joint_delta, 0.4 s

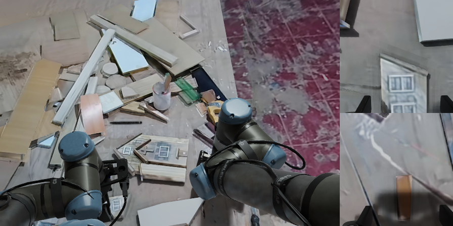R joints -58 -98 -129 -44 92 45, 431 -155 37, 0 0 -100, -24 -97 0, 86. L joints -78 -84 -144 -42 84 93, 345 174 34, 1 -14 -99, -99 -15 1, 87. Camera -113 3 990, 64 -1 -77, -1 -100 0

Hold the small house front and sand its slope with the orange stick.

R498535518447500498501 L502543523434500502500
